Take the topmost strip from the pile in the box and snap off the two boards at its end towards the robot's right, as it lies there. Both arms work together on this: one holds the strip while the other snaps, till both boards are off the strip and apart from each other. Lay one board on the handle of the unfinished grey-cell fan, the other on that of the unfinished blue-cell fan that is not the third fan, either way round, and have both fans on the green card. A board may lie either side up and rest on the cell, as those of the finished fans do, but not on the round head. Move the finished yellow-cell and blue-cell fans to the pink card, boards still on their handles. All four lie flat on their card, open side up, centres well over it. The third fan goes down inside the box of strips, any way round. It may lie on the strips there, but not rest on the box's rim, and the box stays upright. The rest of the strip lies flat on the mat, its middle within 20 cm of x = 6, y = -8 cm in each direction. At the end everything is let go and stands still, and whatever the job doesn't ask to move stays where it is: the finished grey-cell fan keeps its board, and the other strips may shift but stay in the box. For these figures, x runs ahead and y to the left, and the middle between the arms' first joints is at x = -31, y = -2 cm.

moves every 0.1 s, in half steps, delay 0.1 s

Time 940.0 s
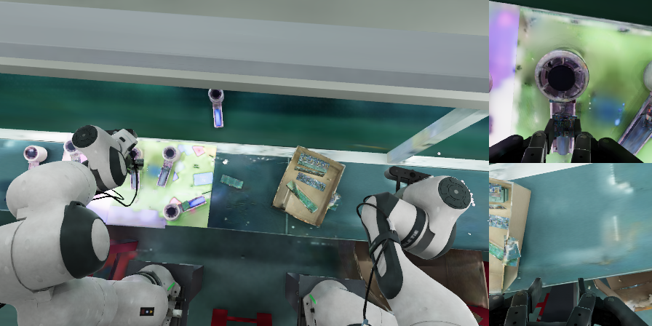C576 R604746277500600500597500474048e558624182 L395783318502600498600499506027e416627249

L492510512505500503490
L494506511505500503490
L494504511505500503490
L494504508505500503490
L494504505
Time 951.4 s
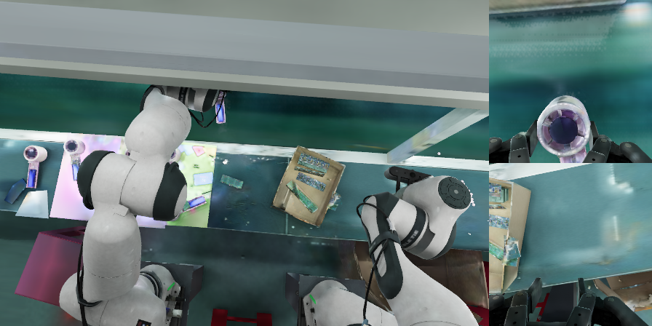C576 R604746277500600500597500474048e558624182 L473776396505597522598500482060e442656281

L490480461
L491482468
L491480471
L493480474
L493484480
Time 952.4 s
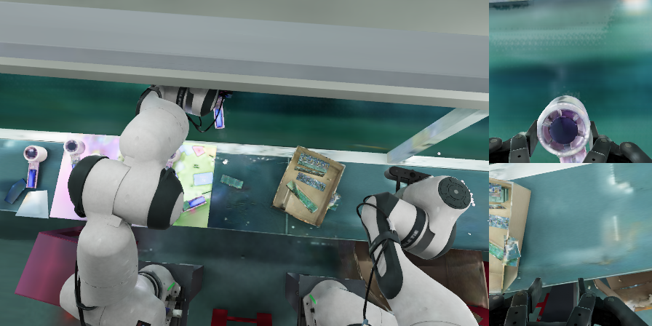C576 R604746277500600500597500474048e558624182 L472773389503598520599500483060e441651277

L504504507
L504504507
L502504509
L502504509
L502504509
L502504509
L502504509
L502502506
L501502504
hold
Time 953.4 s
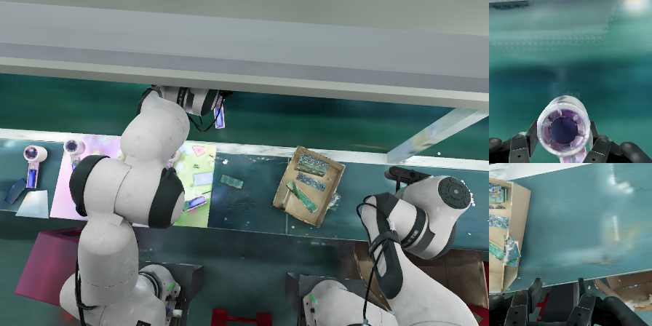C576 R605746277500600500597500474048e558624182 L472773390503598520599500483060e442651277

hold
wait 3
L514478483
L531460468
L563438435500498500490
L586422404500496500490
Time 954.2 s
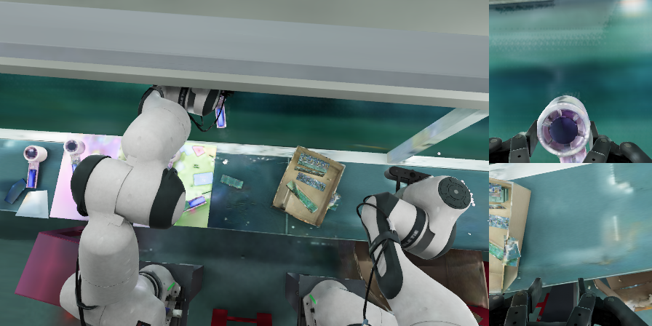C576 R605746277500600500597500474048e558624182 L476771389504598520599500483060e443650275

L600428374
L602440356500494503490
L596456348500494503490
L592466349500494506490
L587474353501494504490
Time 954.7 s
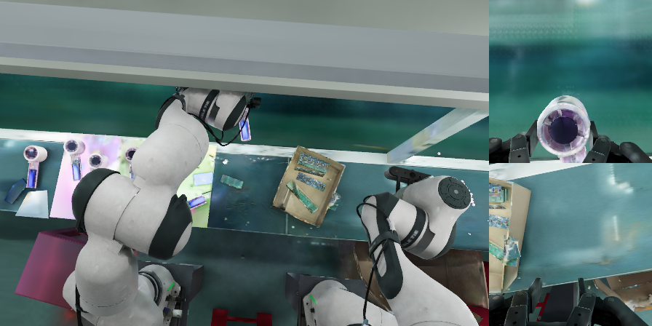C576 R605746277500600500597500474048e558624182 L498762371505598520599498486060e448642265

L587478359501494504490
L588480360503494503490
L589480365503496503490
L590480366503496503490
L592480368503496503490
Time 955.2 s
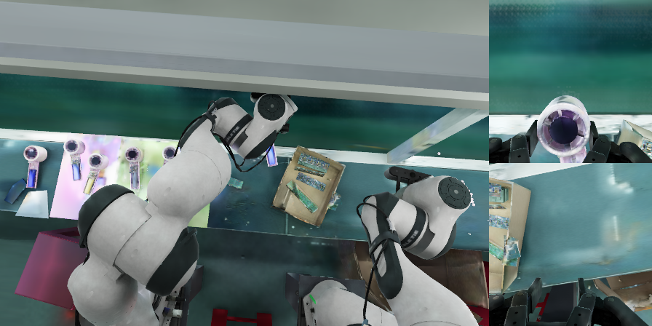C576 R605746277500600500597500474048e558624182 L520761347503598519600498490060e454637254

L591480370503494503490
L594480371503494503490
L596480372504496502490
L598478375504496502490
L593478388504496502490
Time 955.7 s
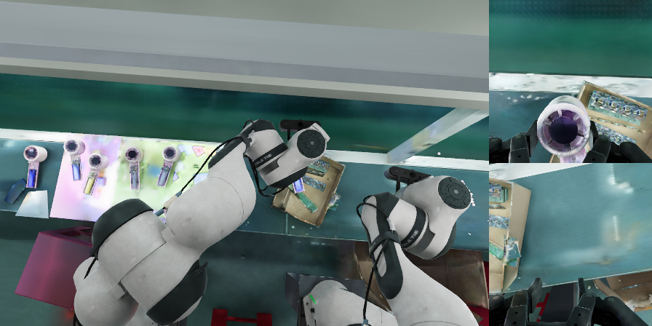C576 R605746277500600500597500474048e558624182 L541759323502598519600499494060e459636246

L586478401504496502490
L554482440
L526490475
L506496500
L496500511
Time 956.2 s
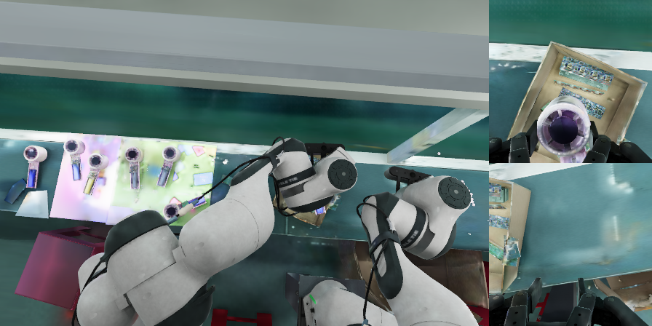C576 R605746277500600500597500474048e558624182 L554757306502598519600499496060e462636241

L496500511
L498500510
L500498506
hold
hold
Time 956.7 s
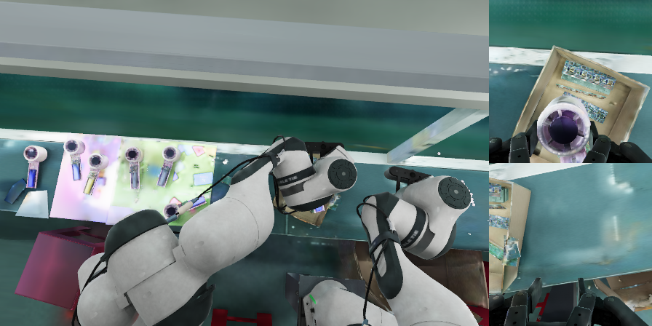C576 R605746277500600500597500474048e558624182 L554757308501598521600500496060e462636241

hold
hold
hold
hold
hold
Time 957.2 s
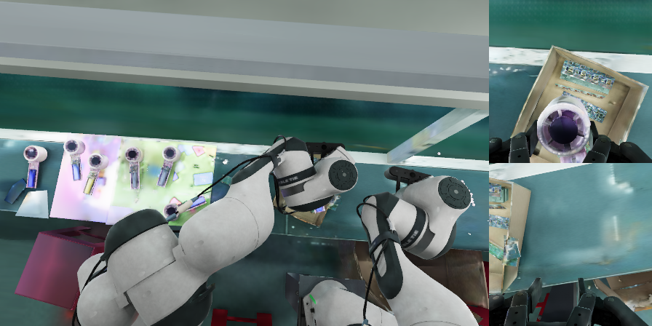C576 R605746277500600500597500474048e558624182 L554757308501598521600500496060e463636241

L504518505500510500490
L509536511500520500490
L509560511500520500490
L512576511500516500490
L514586509500512497490
L515588508502510496490
L515588508502508496490
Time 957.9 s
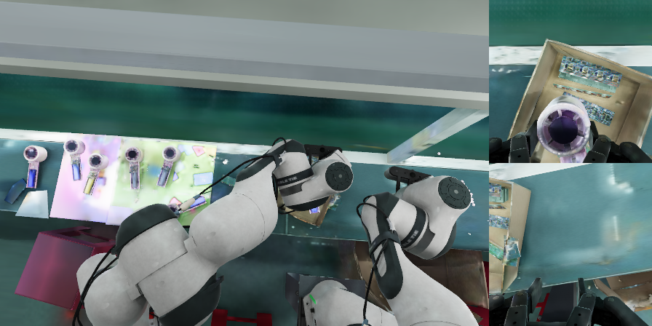C576 R605746277500600500597500474048e558624182 L553767308500598520600502491060e466640244

L512584508502508496490
L512568511502506496490
L510550512503504495490
L512534514503504495490
L510524512503502495490
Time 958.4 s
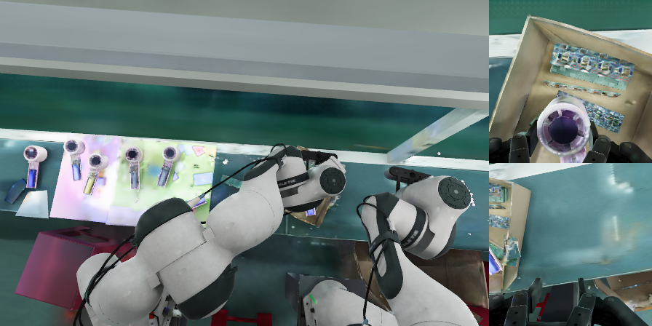C576 R605746277500600500597500474048e558624182 L554781308500598519599502488060e471646247

L509514513503502495490
L508508512503502495490
L508504512505502496490
L506502510505502496490
L506500510505502496490
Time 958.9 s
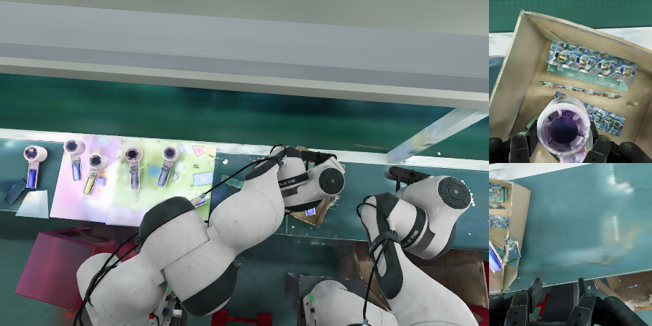C576 R605746277500600500597500474048e558624182 L554783308500598519599502488060e473648248

L505502509
L504502507
L501502504
hold
hold
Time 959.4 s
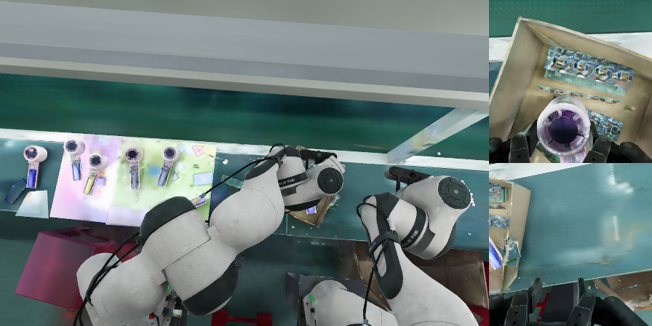C576 R605746277500600500597500474048e558624182 L555783310502598521599500488060e473648248

L499498496
L497498497
L496498498
L496500498
L496500498
L496498498
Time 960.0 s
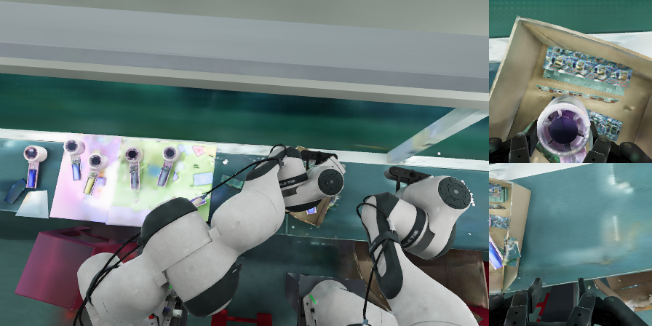C576 R605746277500600500597500474048e558624182 L555783309502598521599500487060e473648248

hold
hold
hold
hold
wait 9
L500502500499500498514
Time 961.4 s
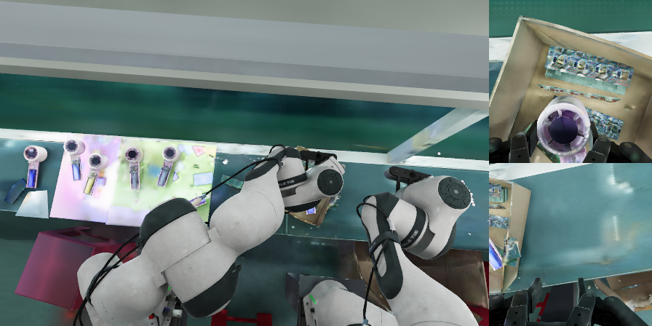C576 R605746277500600500597500474048e558624182 L555783309502598521599500487060e473648248

L502502499499500498512
L502502499499500498512
L503502497499500498506
L503502497
L502502496
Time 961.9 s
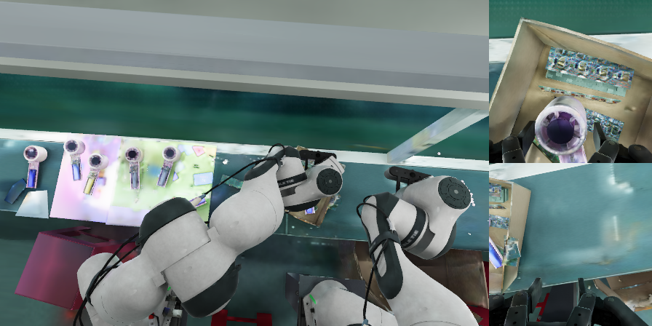C576 R605746277500600500597500474048e558624182 L555783310503598521599500487072e473648248

L502502496
L502502496
hold
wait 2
L500474500
L500446500
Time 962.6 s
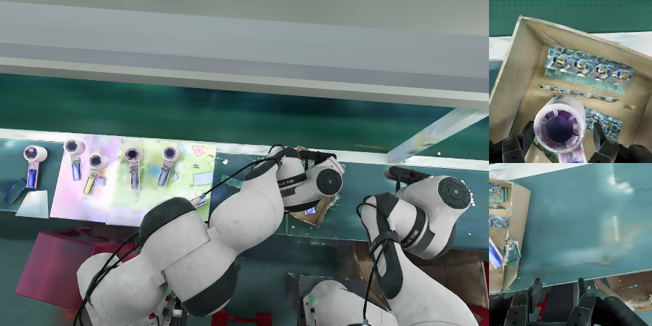C576 R605746277500600500597500474048e558624182 L555783309503598521599500488072e472647248

L500416500
L493394498
L486384493498502507500
L481380490498502507500
L463388476498502507500
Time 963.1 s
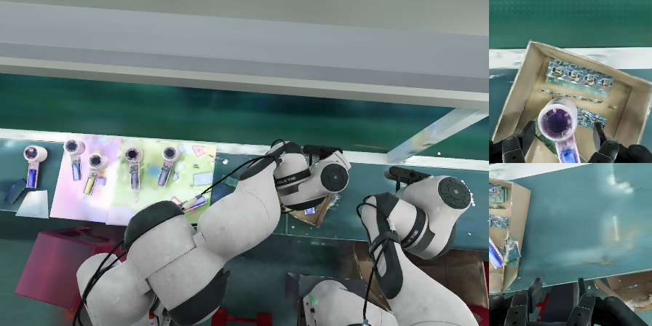C576 R605746277500600500597500474048e558624182 L557768310505597522599497488072e467641245

L450396464498502507500
L435412453497504508500
L430424447497504508500
L443450459497502505500
L459472472497502505500
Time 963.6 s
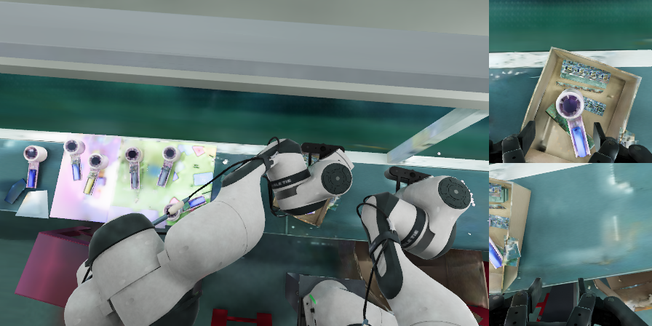C576 R605746277500600500597500474048e558624182 L551751305505597522599498488072e457632239

L473490484497502505500
L482498492498502507500
L489500496498502507500
L492498497497502505500
L496498498
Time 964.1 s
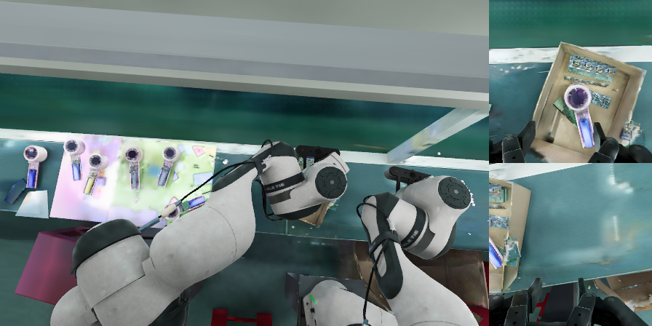C576 R605746277500600500597500474048e558624182 L547749303504598521599499488072e453629236

L499496498
L501494502
L503494503
L505496503
L504498502
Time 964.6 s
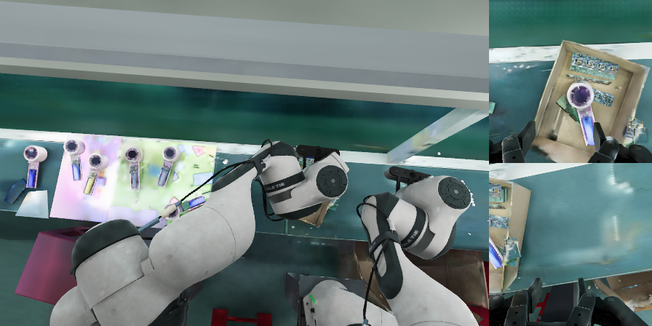C576 R605746277500600500597500474048e558624182 L547748302503598520599500487072e453629236

hold
hold
L501504502
L501504502
L501504502
L501504502
L501504502
L501504502
L501504502
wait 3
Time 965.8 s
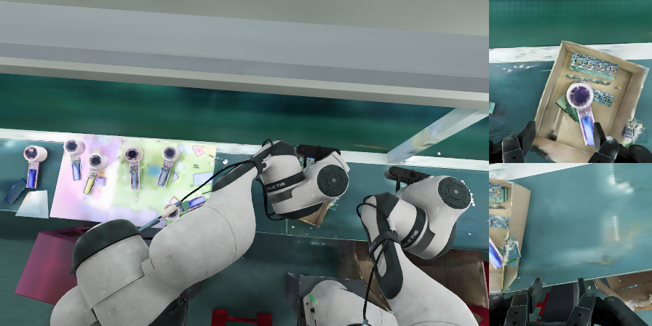C576 R605746277500600500597500474048e558624182 L547748302503598520599500487072e453629236

hold
hold
hold
hold
hold
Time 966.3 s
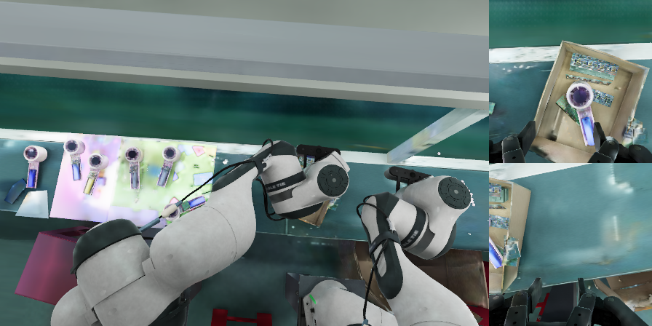C576 R605746277500600500597500474048e558624182 L547748302502598520599500487072e453629236

hold
hold
hold
hold
hold
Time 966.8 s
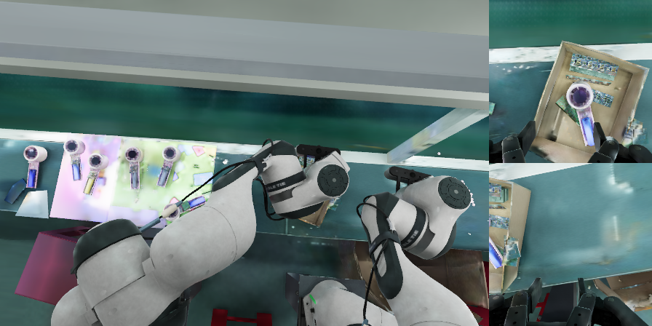C576 R605746277500600500597500474048e558624182 L547748303502598520599500487072e453629236

hold
hold
hold
hold
hold
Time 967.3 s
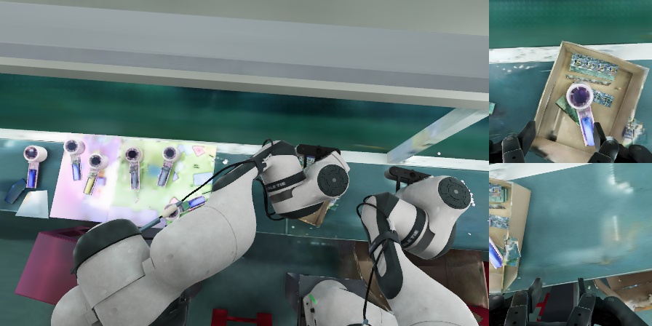C576 R605746277500600500597500474048e558624182 L547748303502598520599500487072e453629236

done
